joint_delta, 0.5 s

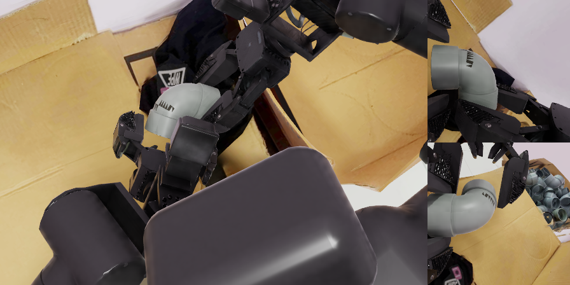R joints -3 -46 6 -130 -46 71 38, 331 -118 173, 11 75 -65, 76 -48 -43, 58. L joints -32 31 -62 -136 63 68 52, 342 -65 175, 62 -45 -64, -74 -60 -30, 71. Camera 69 59 1149, 21 -16 -97, -62 -79 0

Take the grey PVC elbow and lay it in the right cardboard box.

R513489486499474496485485 L529551516433529503529511
